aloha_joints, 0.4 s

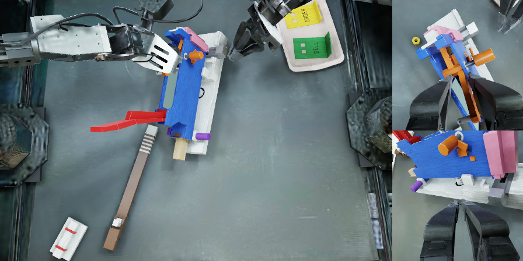R joints -48 8 29 69 62 -77, 158 -85 131, -41 73 -55, 84 6 -55, 0. L joints 16 -2 25 14 31 -49, 150 46 155, 28 -53 -80, -61 -74 28, 17. Camera -199 8 874, 24 0 -97, -4 -100 -1
[0.286, -0.043, 0.436, 0.246, 0.541, -0.854, 0.28, -0.844, 0.137, 0.503, 1.197, 1.074, -1.342, 0.00]

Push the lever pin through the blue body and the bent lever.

[0.338, -0.054, 0.624, 0.389, 0.152, -0.719, 0.27, -0.840, 0.141, 0.509, 1.184, 1.082, -1.347, 0.00]
